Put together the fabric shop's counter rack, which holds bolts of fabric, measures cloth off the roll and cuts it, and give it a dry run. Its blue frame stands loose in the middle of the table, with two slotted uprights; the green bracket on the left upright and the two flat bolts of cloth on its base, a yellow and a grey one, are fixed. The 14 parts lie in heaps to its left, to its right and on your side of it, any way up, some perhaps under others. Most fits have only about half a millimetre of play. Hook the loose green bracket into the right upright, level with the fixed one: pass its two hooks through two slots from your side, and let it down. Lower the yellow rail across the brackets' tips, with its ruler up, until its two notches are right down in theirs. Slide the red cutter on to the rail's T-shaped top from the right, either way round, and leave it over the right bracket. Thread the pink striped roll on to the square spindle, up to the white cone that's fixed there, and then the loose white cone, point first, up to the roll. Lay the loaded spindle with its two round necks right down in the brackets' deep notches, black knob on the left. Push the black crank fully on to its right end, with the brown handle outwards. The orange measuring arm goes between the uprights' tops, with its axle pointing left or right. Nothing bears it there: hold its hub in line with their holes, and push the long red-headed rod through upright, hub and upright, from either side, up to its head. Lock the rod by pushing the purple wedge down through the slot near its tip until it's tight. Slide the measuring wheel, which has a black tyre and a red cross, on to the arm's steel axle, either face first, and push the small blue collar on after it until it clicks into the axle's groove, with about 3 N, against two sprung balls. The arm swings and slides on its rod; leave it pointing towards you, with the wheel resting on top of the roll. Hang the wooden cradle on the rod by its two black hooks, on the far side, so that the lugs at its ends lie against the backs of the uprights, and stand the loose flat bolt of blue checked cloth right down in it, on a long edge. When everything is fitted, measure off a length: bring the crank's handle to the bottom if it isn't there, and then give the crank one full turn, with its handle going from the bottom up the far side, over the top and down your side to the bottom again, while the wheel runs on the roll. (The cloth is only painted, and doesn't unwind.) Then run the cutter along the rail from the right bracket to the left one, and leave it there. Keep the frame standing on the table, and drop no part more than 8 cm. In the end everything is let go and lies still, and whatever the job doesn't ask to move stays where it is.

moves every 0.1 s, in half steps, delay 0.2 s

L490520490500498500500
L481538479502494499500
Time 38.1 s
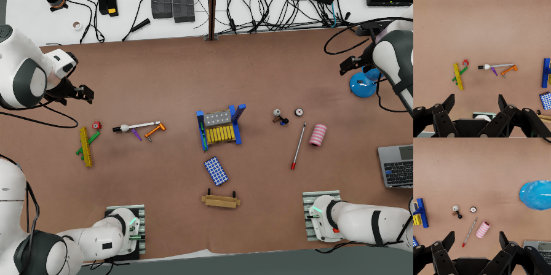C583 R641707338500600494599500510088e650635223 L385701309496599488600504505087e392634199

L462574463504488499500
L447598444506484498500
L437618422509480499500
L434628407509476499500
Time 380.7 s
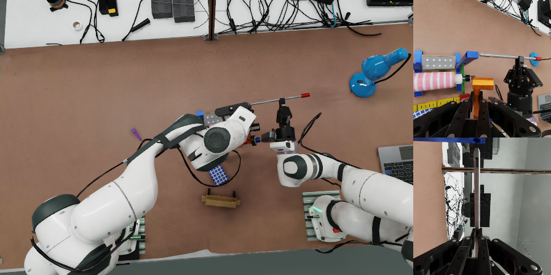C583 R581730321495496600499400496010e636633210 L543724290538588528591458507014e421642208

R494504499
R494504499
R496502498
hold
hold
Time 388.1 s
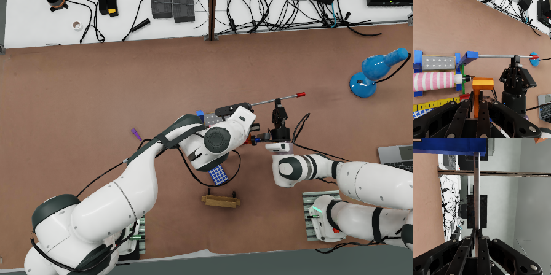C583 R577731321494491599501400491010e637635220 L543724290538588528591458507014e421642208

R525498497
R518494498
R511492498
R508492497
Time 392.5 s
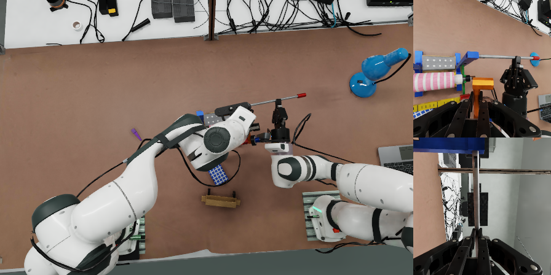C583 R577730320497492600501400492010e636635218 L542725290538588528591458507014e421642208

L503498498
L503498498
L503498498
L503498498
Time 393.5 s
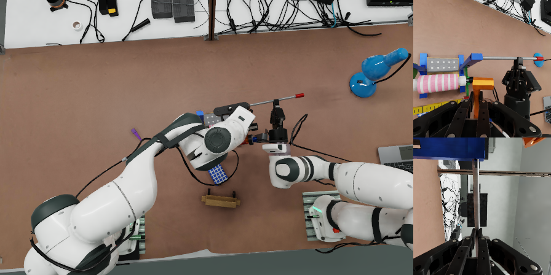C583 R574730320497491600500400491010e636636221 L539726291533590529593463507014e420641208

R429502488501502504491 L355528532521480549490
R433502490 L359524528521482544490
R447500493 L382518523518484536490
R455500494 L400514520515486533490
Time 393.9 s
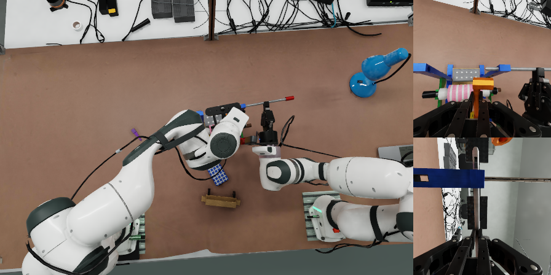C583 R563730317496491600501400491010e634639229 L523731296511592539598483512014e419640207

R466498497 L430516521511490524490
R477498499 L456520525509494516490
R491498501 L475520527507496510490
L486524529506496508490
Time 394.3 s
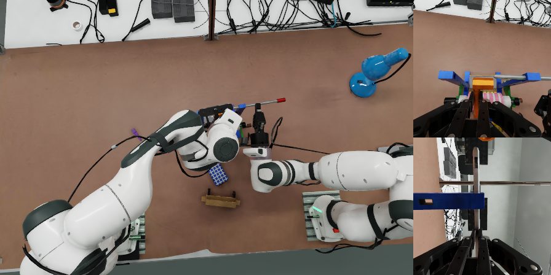C583 R555731316497491600502400491010e632643235 L511734299497590543599496516014e418640206

R509498503 L491520526505496507490
R512498504 L495516521506498505490
R512498504 L496510519506498505490
R512498504 L497504521508498504490
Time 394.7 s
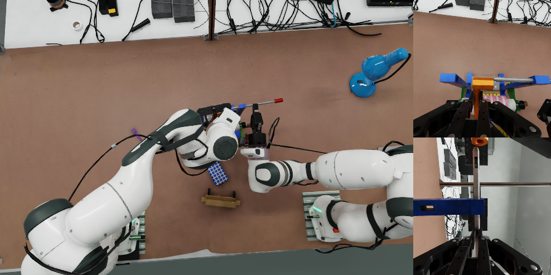C583 R553731316497492600502400492010e631644236 L509736300495590544599498517014e419640206

R512498504 L498502518507498503490
R511498502 L498504518505498504490
R507498500 L499504516
R506498501 L502504513
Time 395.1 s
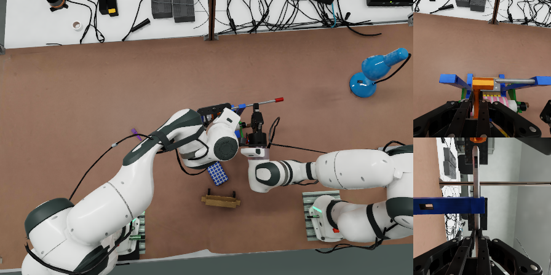C583 R554731316498491600502400491010e631644236 L509736301494589545599498517014e419640207

R504498499 L501502509
R504498499
R504498499
R504498499 L498498497
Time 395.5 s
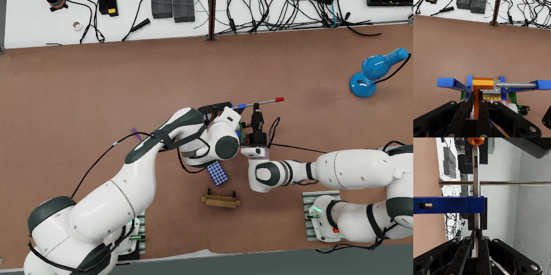C583 R554731316498491600502400491010e631644236 L509737303493589546598499517014e420641208

R504498499 L495498496
R504498499 L495500496
L496498498
hold
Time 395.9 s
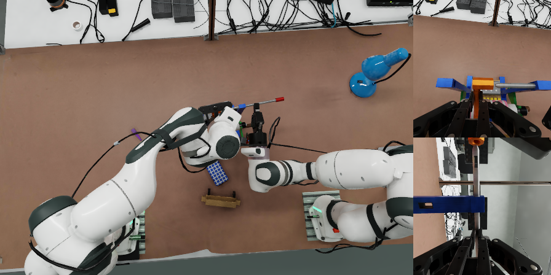C583 R554731316498491600502400491010e631644236 L509737303493589546598499517014e420641208

hold
hold
R496498498
R496498498
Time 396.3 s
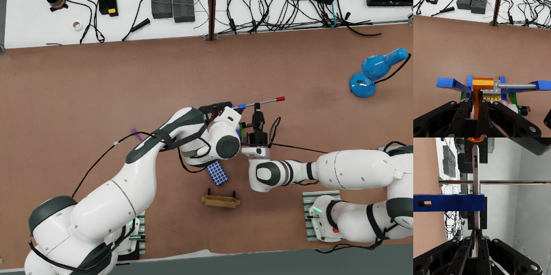C583 R555731316499491600502400491010e631643236 L509737303492589546598499518014e420641208

R493498497504500502491 L498500494
R493500497507500503491 L499500491
R491500497509502503491 L499500491
R488500496512504504491 L499500491
R485500496512504504491 L498500494
R481500496509502503491 L498500494
R477500499507500503491 L498502494
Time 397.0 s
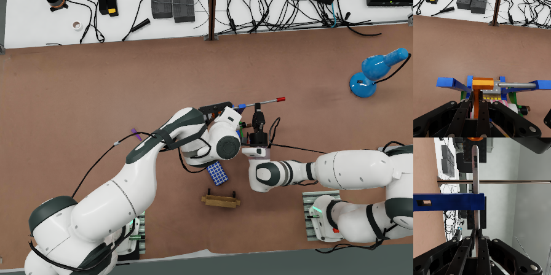C583 R555731316499489599502401489010e630644236 L509737303492589546598499518014e420641208

R476500500507500503491 L498502494
R476500500 L497500492
R474500498 L497498492
R474500498 L497498495
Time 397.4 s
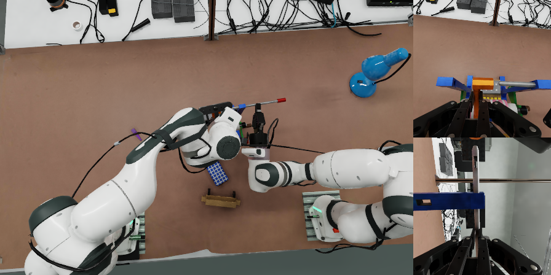C583 R556731316500488599502401488010e629645237 L510737302492589546598499518014e420641208

R473500499 L496496498
R473500499 L497498499
R473500499 L497502502
R473500499 L497502499
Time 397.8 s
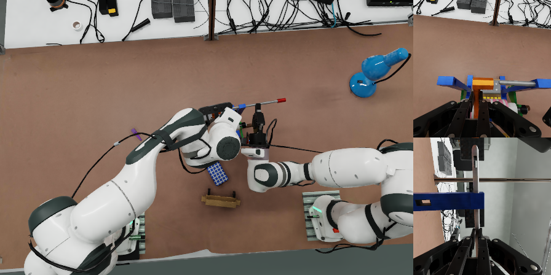C583 R556731316502486599503401486010e628646239 L510737302492589546598499518014e420641208

R482500498 L498504497
R496500501 L498502497
L499498496
R503498501 L499498498
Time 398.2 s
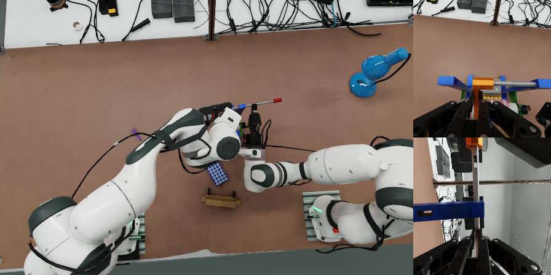C583 R552731316501485599505401485010e627648241 L509737302492589546598500518014e420641208

L500498500
R501498502
R498498501 L500500500
R497500499
R496500501
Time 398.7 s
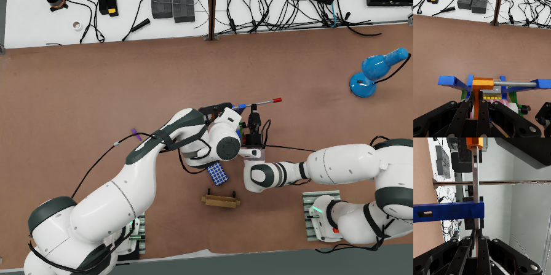C583 R551731316500485599505401485010e627648241 L509737302492589546598500518014e420641207

R494500499
R493500500
R493500500
R493500500
R494500499
R494500499
R494500499
R496500501
hold
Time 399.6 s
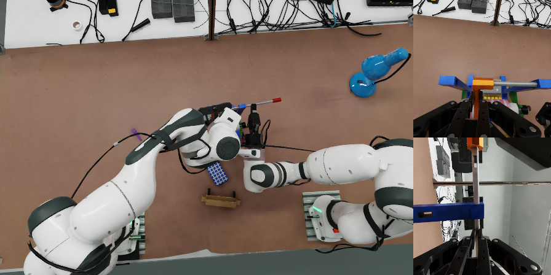C583 R551731315500485599504401485010e627648241 L509737302492589546598500518014e420641207

hold
L504500499
L504500499
hold
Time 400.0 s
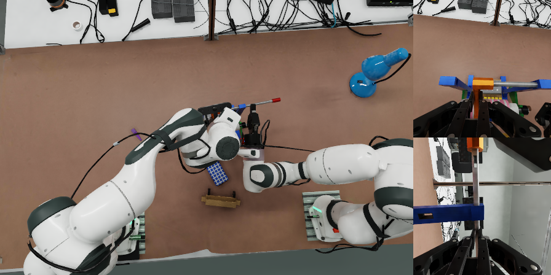C583 R550731315500485599504401485010e626648242 L509737302492589546598500518014e420641207

hold
hold
hold
R501500502499500498527
R501500502499500498527
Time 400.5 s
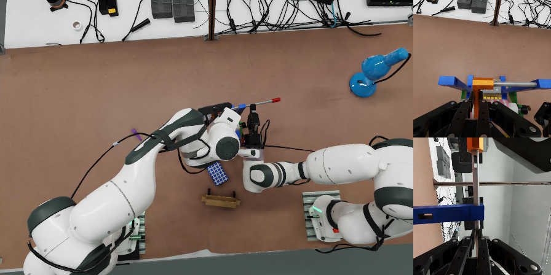C583 R550731315500485599504401485010e626648242 L509737302492589546598499518014e420641207

R501500502497500499527
R506506498497500499516
R511514495
R513516494
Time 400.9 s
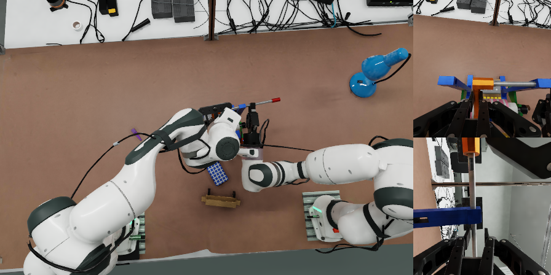C583 R549729316501484599504401484034e626648241 L509737302493589546598499518014e420641207

R513516494
R512514497
R512510499
R510504500
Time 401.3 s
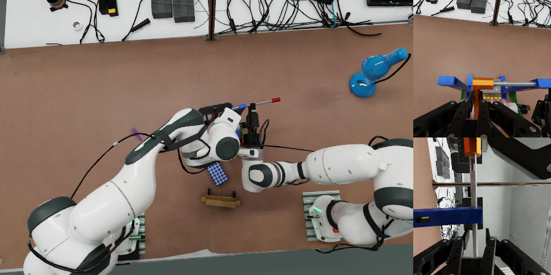C583 R549730315500485599503401485036e626648241 L509737302493589546598499518014e420641207

R509500503
R506498501
R517490503
R528482502
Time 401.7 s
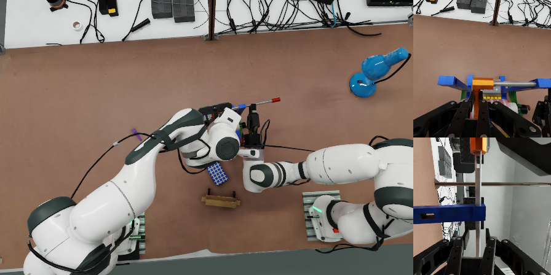C583 R550731316500486599502401486036e627648241 L509737302493589546598499518014e420641207

R562482509
R593482512
R584486510482500498500
R566488504464500493500
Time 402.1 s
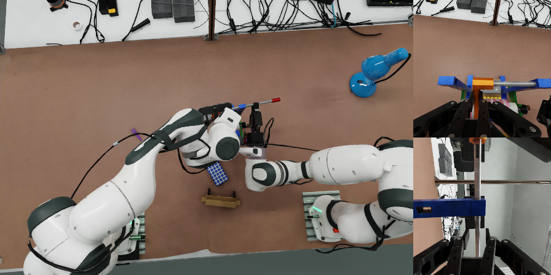C583 R554731317501487599502401487036e629646239 L509737302493589546598499517014e420641207

R537480497450500491500
R522466493448500487500
R523468494444500482500
R520468501442500482500
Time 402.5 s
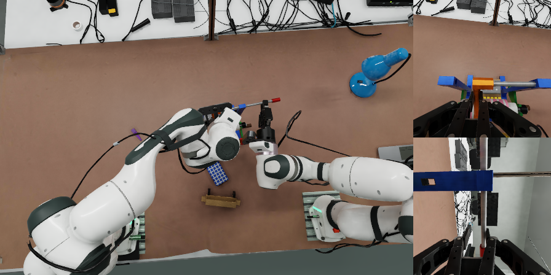C583 R564734319502510599500400510036e635637223 L509737302493589546598499517014e420641207

R516470509440500483500
R512474514437500485500
R508480519438500487500
R505484521438498487500
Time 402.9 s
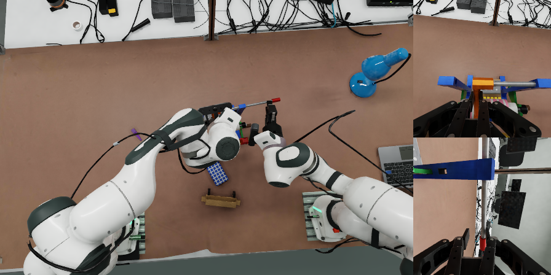C583 R568734317506543590492410543036e635632199 L509737302493589546598499517014e420641207

R504490519438496487500
R502496513435496486500
R501504509431496484500
R503512508424498482500
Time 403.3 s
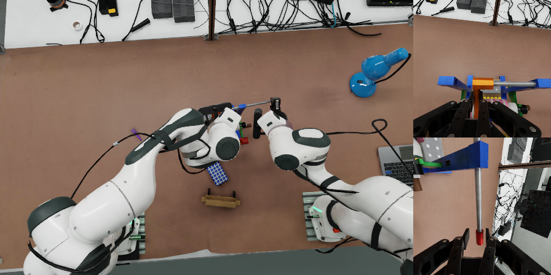C583 R572731318511569572489429570036e636632196 L509737302493589546598499517014e420641207

R498522508420498482500
R496526512417496484500
R493530515421496487500
R492532517427496489500
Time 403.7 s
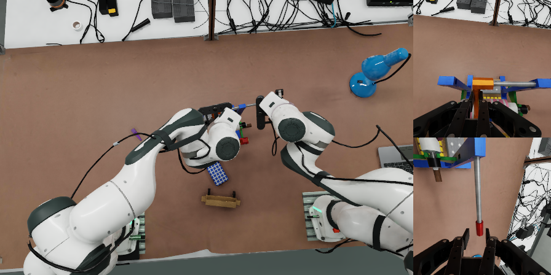C583 R576729317519587546486456589036e638632203 L509737302493589546598499517014e420641207

R489532515438496491500
R488530511448496495500
R486526507463496496500
R488520503474496498500
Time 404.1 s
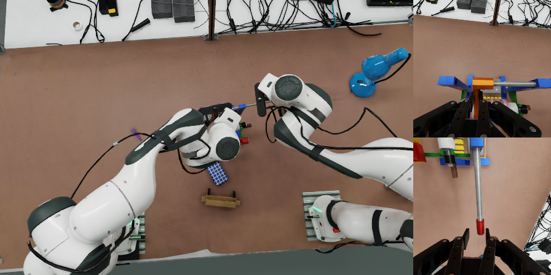C583 R578730319524595518485485598036e639635219 L509737302492589546598499518014e420641207

R490514500482496498500
R493512497486496497500
R496510498488496496500
R498512497488496496500
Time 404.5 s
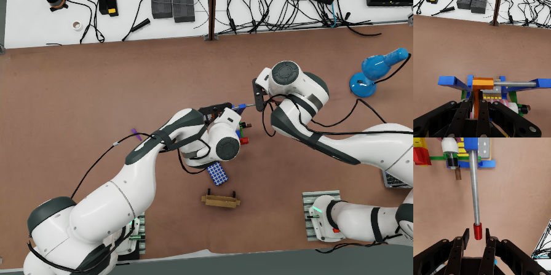C583 R576731320524597510485493599036e638637227 L509737302492589546598499518014e420641207

R498514501489498498500
R496512505493498500500
R496510505
R499504503
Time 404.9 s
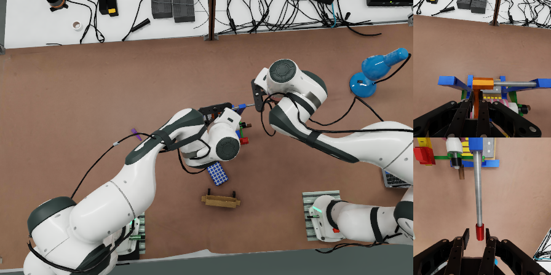C583 R576732319525597507483498599036e638638229 L509737302492589546598499518014e420641207

hold
R502494496
R502492496
R502494496
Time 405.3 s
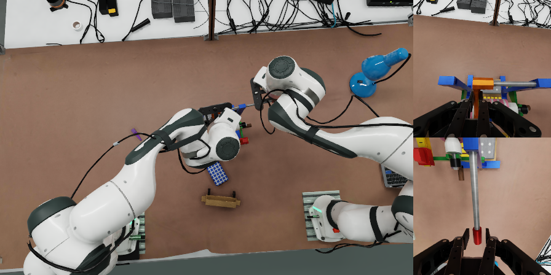C583 R576733320525597505483500599036e638639231 L509737302492589546598499518014e420641207

R505494497
R505494497
R505496497
R505496497
R505498497
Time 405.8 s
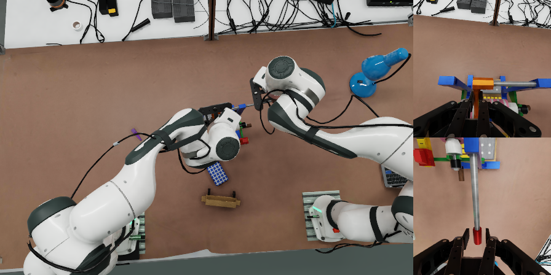C583 R575733320525597505483499599036e638639231 L509737302492589546598499518014e420641207

R505500497
R505502497
R505504497
R503504498
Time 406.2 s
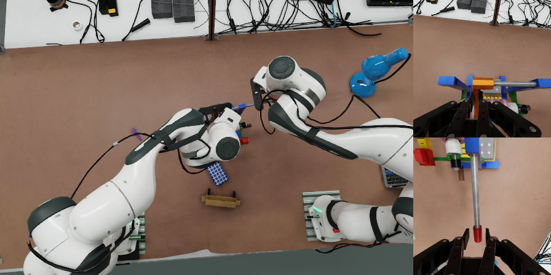C583 R575732320525597505483499599036e638639230 L509737302492589546598499518014e420641207

R503504501
hold
hold
hold
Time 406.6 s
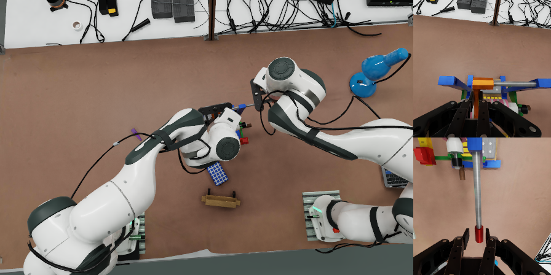C583 R576733319525597505483499598036e638639230 L509737302492589546598500518014e420641207

hold
hold
hold
hold
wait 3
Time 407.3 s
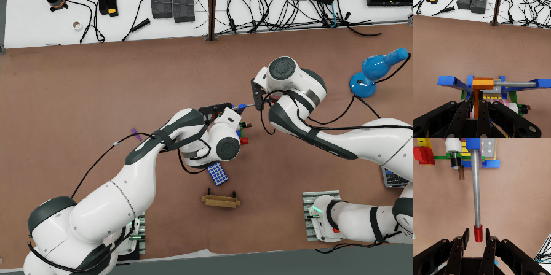C583 R576733320525597505483499599036e638639230 L509737302492589546598499518014e420641207

hold
R499500498500500500464
R499500498500500500464
R499500498500500500465
R499500498500500500480
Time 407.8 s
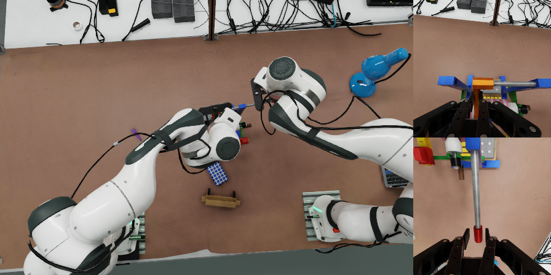C583 R576733320525597506483499599028e638639230 L509737302492589546598499518014e420641207

R499500498499500498484
R501500497499500498484
R499500498499500498484
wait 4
R495498496504500499490 L497500502504500499490
R492496496510500500490 L496500505508502502490
R485496496524502503490 L496500505508502502490
R482496498541500506490 L496500505508502502490
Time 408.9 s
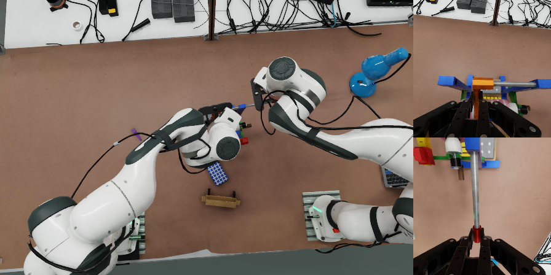C583 R576733319525597506483499599017e638638229 L509737302492589546598499518014e420641207

R484496499556500508490 L496500505507502500490
R490496500566502508490 L496500505507502500490
R494494499572502509490 L493500505507502500490
R493494500573500511490 L492500503
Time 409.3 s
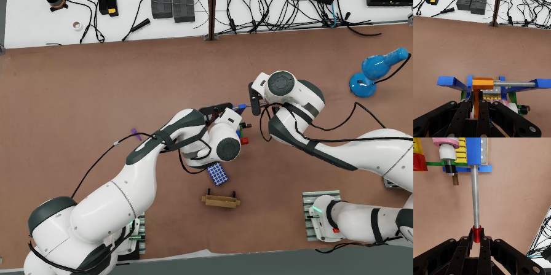C583 R572733319522595521483483597017e638636223 L510737302492588547599499517014e420641207

R496494501572500514490 L491500501
R493494500571498515490 L491500501
R488492501569496516490 L493500500
R486492500566496515490 L493500500
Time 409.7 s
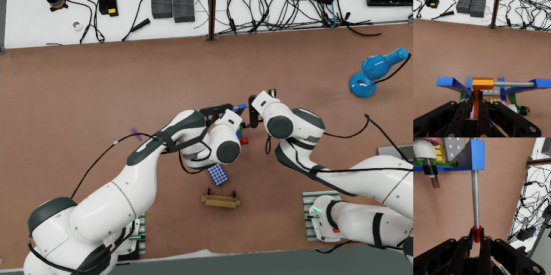C583 R571733319519583553486449585017e638632209 L510737302493587549599499516014e420641207

R483494500566494515490 L494500502
R482494498563494515490 L494500502
R479494497563494515490 L497500502
R476492497563494515490 L497500502
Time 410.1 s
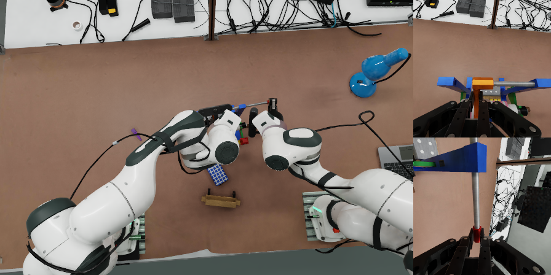C583 R570732320516560579490422561017e637632203 L509737302493587549599498516014e419641207

R472494498563494515490
R466496499562494516490
R460500501556494515490 L502496499
R455500502552494515490 L503496501
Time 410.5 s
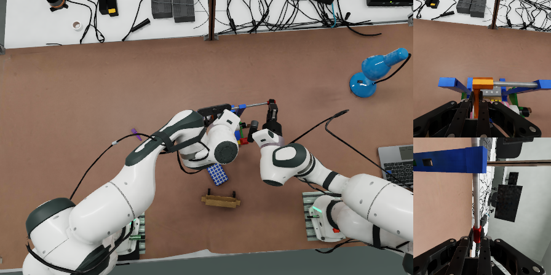C583 R570731319513530595493405531017e635633205 L509737303493587549599499516014e419641207

R450502501541494513490 L503496501
R445502501531492513490 L503496501
R440502500518490509490 L503496501
R434502499510490508490 L503496501
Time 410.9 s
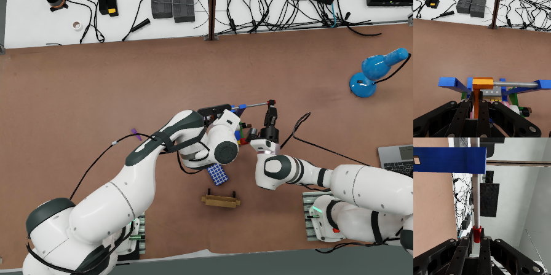C583 R570730319513505599497400505017e634636220 L509737303493587549599499516014e419641207

R437502500503490508490 L503496501
R437502500502488506490 L504496499
R440502500500488507490 L506496501
R444502500502488506490 L511496502
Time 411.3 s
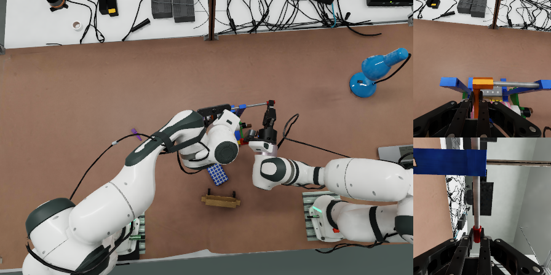C583 R570730319515499599498400499016e633638227 L508737302492587549599499517014e419641207

R444502500501488504490 L511496502
R444502500501488504490 L511496502
R447502500499488506490 L511496502
R448502499499488506490 L514498503
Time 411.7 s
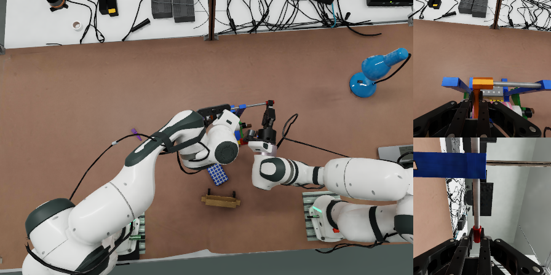C583 R569730319514499599498400499016e633639227 L507737302491587549599500517014e419640207

R448502499499488506490 L514498503
R448502499499488506490 L514498503
R451502500499488506490 L514498503
R453502498501490504490 L514498503
R461500500499492503490 L509498503
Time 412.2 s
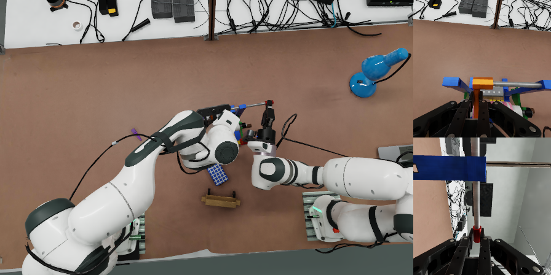C583 R567731319513499599499400499017e632639228 L507737302491587549599500517014e419640206

R475500503 L505500504
R491500504
R503498508
R509498506 L497502502
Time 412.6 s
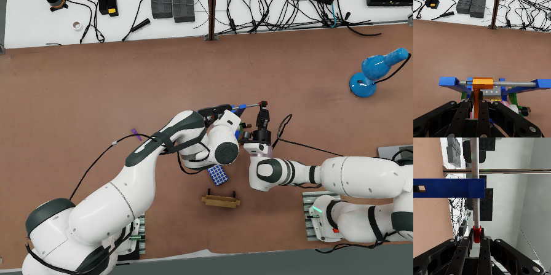C583 R561731318509499600501400499016e631640229 L509736302493587550599499516014e419640207

R511498505 L495502503
R511498505 L495502503
R511498505 L494502502
R509498506 L494502502
R509498506 L494502502
R511498505 L494502502
R511498505 L494502502
R511498505 L494500502
R509498503 L494500502
R507498503 L494500502
R501498502500500500490 L494500502
R497498499 L496500501
R494498499 L497500502
